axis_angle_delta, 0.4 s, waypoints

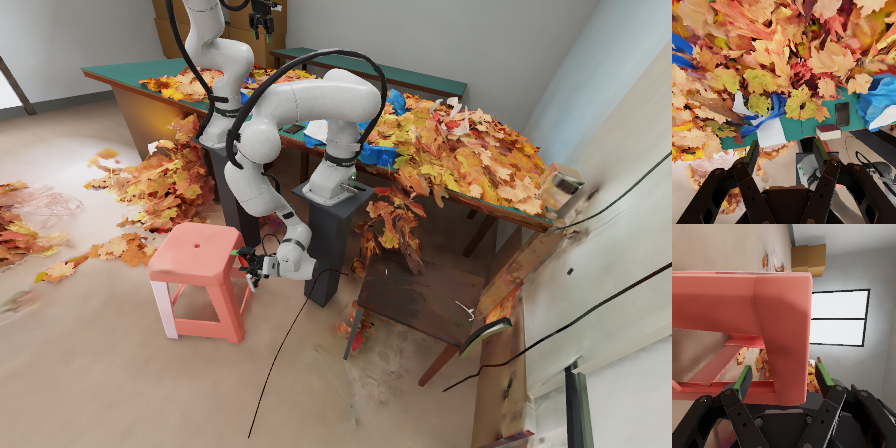R -370 -94 -6, -35 91 -22, -7 21 97, 86. L 379 457 642, 9 0 -100, 0 -100 0, 77. Camera -762 -730 832, 67 35 -65, 55 -83 12

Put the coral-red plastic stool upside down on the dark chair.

right position: -2.2 5.3 -0.2; rotation: -0.68 -0.73 -0.11 1.5
left gripper: 7.7
